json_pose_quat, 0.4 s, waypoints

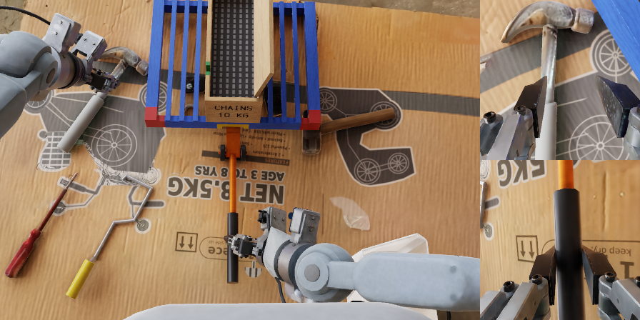R 241 26 48, 27 51 -81, -8 -83 -55, 23. L 568 277 102, 28 -24 -93, -49 -87 7, 44. Camera 107 12 1219, 25 0 -97, -1 -100 0
{"right": {"position": [0.241, 0.026, 0.048], "rotation": [0.280, -0.949, 0.078, -0.122], "gripper": 0.023}, "left": {"position": [0.568, 0.277, 0.102], "rotation": [0.081, 0.952, -0.243, 0.170], "gripper": 0.044}}

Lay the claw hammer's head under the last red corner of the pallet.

{"right": {"position": [0.233, 0.011, 0.034], "rotation": [0.263, -0.955, 0.079, -0.115], "gripper": 0.000}, "left": {"position": [0.589, 0.288, 0.088], "rotation": [0.053, 0.949, -0.266, 0.158]}}
